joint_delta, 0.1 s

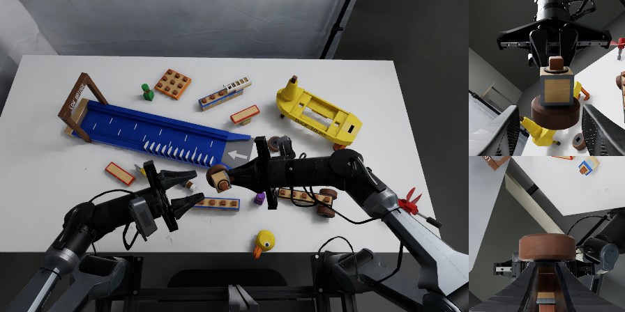R joints 42 74 -45 78 56 27, 187 -14 272, 6 93 -35, -68 -22 -70, 13. L joints -15 54 -19 73 -63 -11, 163 72 272, 33 -94 0, -66 -23 -71, 49. Camera -6 2 851, 38 -2 -92, -1 -100 2

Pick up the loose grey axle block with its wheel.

R500500500500500500487 L438498489474562506499
